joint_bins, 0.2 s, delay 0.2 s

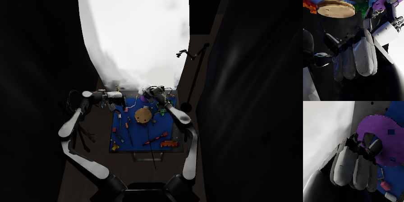R joints -11 -110 122 7 -27 -94, 600 -16 44, -30 12 -95, -81 -55 19, 40, tips 46 106 67, 49 41 73, 27 75 4, 40 74 -11, 54 71 -26. L joints 16 -64 103 94 -62 -61, 438 166 155, -74 -61 -28, 64 -77 0, 20, tips 31 -98 70, 28 -54 73, 13 -73 13, 26 -76 -3, 41 -77 -15. Camera -139 -24 1206, 53 0 -85, 0 -100 0

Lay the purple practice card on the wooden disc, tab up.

128 128 128 128 128 128 0 128 128 128 128 128 128 128 128 128 128 128 128 128 128 128 128 128 128 128 128 128 63 128 128 128 128 128 128 128 128 128 128 128 128 128 128 128
